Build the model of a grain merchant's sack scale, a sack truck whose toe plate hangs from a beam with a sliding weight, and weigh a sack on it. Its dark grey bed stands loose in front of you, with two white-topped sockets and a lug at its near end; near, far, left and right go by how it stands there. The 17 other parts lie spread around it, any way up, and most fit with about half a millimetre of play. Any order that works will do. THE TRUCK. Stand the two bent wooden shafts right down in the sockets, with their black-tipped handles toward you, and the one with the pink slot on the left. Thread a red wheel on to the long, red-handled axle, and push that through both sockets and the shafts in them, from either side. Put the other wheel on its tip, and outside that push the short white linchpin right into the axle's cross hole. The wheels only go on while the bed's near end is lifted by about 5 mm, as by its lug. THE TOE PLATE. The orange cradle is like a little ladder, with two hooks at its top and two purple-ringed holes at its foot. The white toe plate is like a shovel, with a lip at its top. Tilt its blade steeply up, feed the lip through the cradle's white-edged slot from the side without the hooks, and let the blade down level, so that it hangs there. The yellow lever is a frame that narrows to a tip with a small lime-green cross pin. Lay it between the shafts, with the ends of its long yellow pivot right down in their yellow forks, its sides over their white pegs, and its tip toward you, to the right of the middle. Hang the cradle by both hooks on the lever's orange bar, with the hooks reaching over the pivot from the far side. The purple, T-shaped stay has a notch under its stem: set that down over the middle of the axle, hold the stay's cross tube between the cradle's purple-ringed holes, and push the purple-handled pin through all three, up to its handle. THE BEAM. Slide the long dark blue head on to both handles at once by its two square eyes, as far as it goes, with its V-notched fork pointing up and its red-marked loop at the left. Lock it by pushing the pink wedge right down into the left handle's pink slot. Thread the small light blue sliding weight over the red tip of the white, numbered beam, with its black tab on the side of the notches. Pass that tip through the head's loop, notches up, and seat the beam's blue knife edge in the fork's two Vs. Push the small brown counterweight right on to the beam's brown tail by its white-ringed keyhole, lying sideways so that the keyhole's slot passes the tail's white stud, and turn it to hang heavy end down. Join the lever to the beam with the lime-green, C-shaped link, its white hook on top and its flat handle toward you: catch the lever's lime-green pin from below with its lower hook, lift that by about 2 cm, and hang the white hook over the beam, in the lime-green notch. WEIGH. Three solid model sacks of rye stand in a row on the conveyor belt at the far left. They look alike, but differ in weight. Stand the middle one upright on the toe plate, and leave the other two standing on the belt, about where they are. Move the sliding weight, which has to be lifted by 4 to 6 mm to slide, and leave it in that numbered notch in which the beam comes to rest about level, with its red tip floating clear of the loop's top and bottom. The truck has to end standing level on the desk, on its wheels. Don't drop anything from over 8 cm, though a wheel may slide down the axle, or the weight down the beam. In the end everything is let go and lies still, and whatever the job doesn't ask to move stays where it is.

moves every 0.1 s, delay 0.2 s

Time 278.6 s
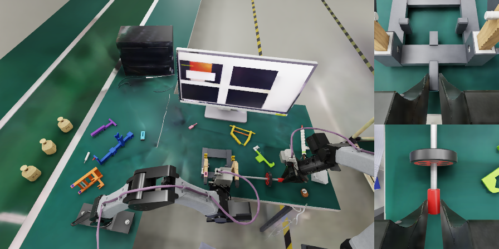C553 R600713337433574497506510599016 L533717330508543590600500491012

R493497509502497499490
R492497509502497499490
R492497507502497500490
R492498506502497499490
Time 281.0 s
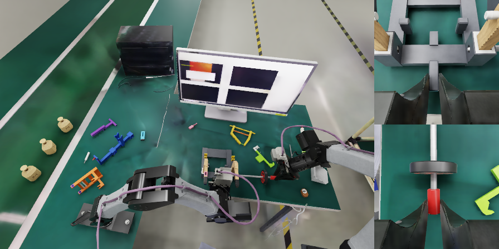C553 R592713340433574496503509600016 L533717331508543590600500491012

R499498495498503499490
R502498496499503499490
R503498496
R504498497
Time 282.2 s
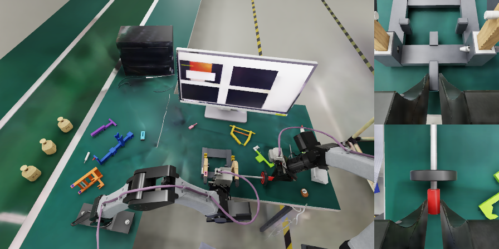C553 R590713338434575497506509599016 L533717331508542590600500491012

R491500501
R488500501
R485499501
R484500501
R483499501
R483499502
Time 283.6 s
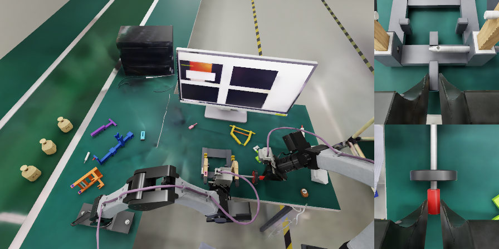C553 R580712339435576499508508599016 L533717331508542590600500491012

R482501504498499503490
R481500504498499502490
R481500504
R484500504
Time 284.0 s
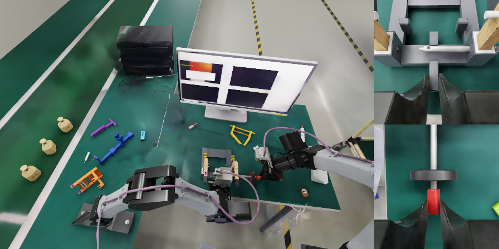C553 R576712339434576499508508599016 L533717331508542590600500491012

R487500503
R489501503499498502490
R490501504499498503490
R490501504500498503490
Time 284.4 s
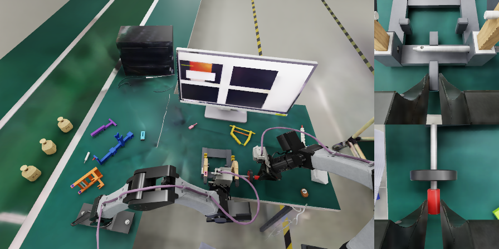C553 R575712339435576499508509599016 L533717331508542590600500491012

R489501504500498503490
R492500503
R495499502
R498499502
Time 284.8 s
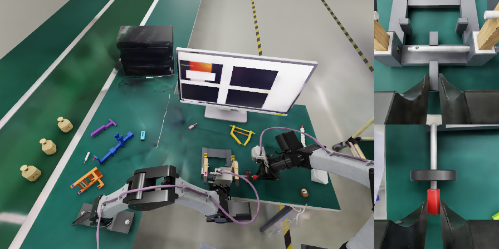C553 R573713340433575498506509599016 L533717331508542590600500491012

hold
hold
hold
hold
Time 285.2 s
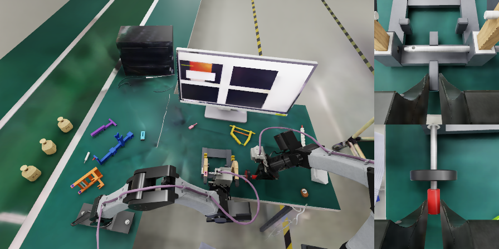C553 R573713340433574497506509599016 L533717331508542590600500491012

R496499501
R493499501
R492499501
R492499501
R492499501
R491498501
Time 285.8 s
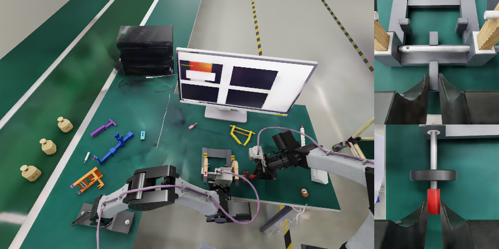C553 R570713340433574497506509599016 L533717331508542590600500491012

R494498501
R495498501
R497499501
R499499501
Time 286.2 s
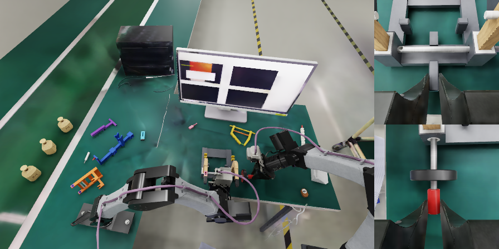C553 R568713340433574497506509599016 L533717331508542590600500491012

R499499501
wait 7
R495499501
R490500500
R487500500
R487500500
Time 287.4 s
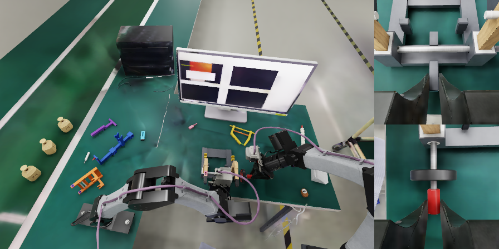C553 R566713341433574498506509599016 L533717331508542590600500491012

R487500500
R487500500
R492501500
R493501500
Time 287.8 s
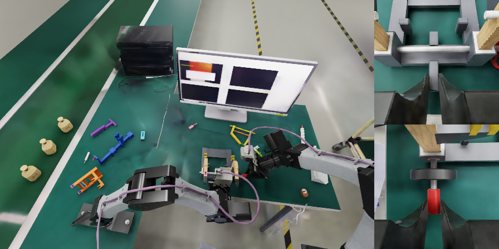C553 R562712341433574497506509599016 L533717331508542590600500491012

R493501500
R492500500
R492500500
R492500501
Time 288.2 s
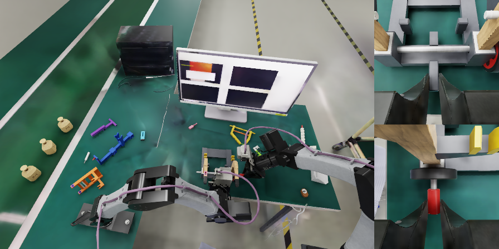C553 R559712341433574497506509599016 L533717331508542590600500491012

R492500501
R494500500
R497500500
hold
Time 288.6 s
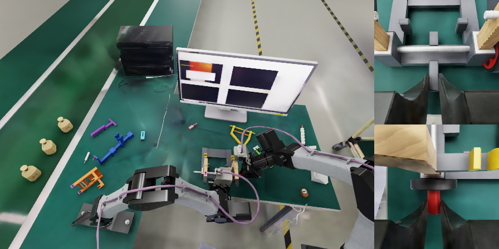C553 R556712341433574497506509599016 L533717331508543590600500491012

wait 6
L501501499501500500490
L501502498
L501504498503500500490
L501506497504500499490
L501505498504500500490
L500505499503500500490
L500505499503500500490
L500505499503500500490
L500505499503500500490
L500505499503500500490
L500505500503500500490
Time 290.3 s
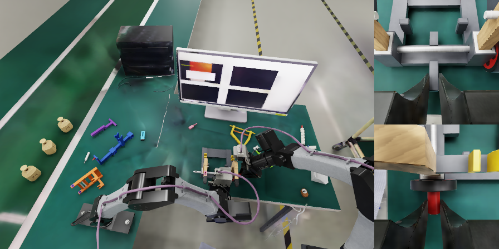C553 R556712341433574497507509599016 L533717331508542590600500491012

L500505500
L499504499
L499504499
L499503499
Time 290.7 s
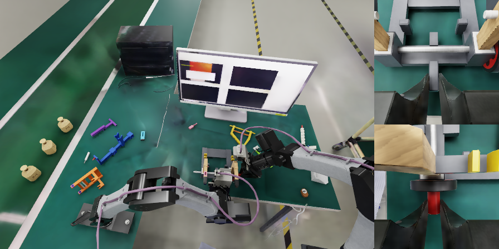C553 R556713341433575498507509599016 L533717331508540591600500491012

L499503499
L499503499
L499503499
L499503499
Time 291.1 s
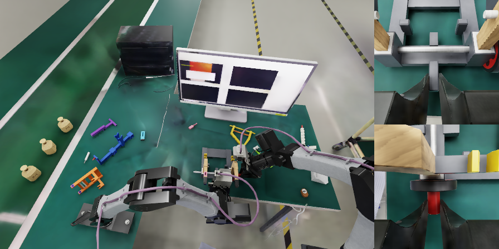C553 R556713341433575498507509599016 L533717331508539592600500491012

L499503499
L499503499
L499503499
L499503500
L499503499
L499502499
L499502500
L500502499
L500502499499500500514
L500502499499500500512
L500503499499500501509
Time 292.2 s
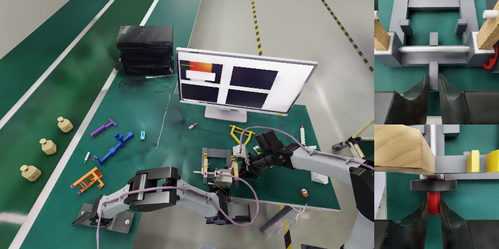C553 R556713341434575498507509599016 L533717331508538592600500491013

L500512494493501501500
L500515493490502501500
L500516493490502501500
L500511485491502502500
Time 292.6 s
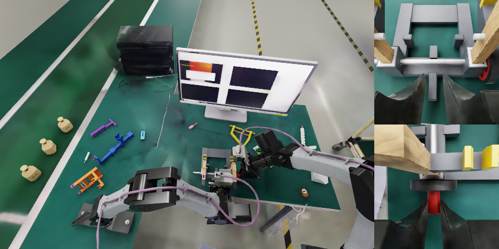C553 R556713341434575497507510599016 L533714333507531595600498493023

L500504478492502501500
L504498471494501498500
L506497468495500495500
L502498467492500495540
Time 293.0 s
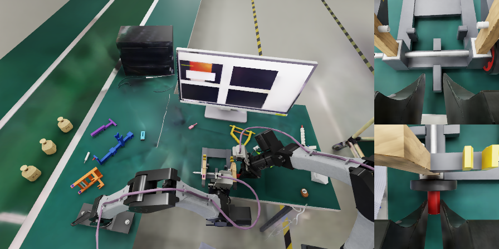C553 R556713341434575497507510599016 L531713328507534594599505491023

L497502467490499498540
L482505471487499503540
L476504474485498503525
L476505482486498503516
